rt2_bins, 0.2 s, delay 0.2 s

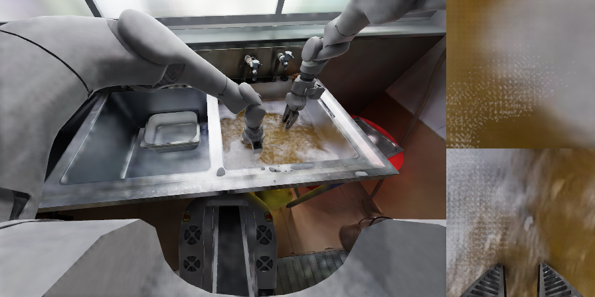R 557 -313 -89, -8 -2 -100, -99 -9 9, 38. L 459 -145 -196, 11 -19 -98, -9 98 -20, 39. Base. Head 0 57. Camera 44 25 449, 55 0 -84, 0 -100 0

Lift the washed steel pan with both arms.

0 130 129 122 129 127 126 171 128 128 128 128 128 128 169 128 128 128 128 128
